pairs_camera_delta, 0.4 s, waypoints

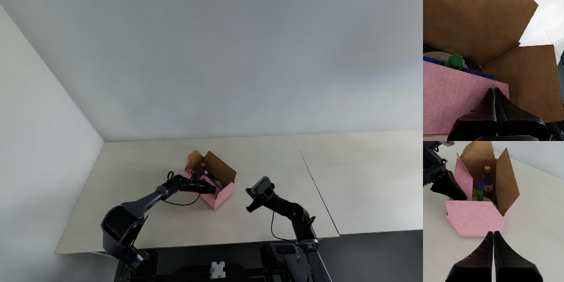R 170 227 764, -53 -8 84, 75 -50 43, 0. L 6 243 868, 70 28 66, 66 8 -74, 0. Camera 987, 2 -64 -77

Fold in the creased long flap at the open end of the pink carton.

R: position x=-2 y=+0 z=+2 rotation rx=-0.1 ry=-0.2 rz=-0.4 | L: position x=-3 y=-6 z=+2 rotation rx=+0.8 ry=-0.9 rz=-0.7
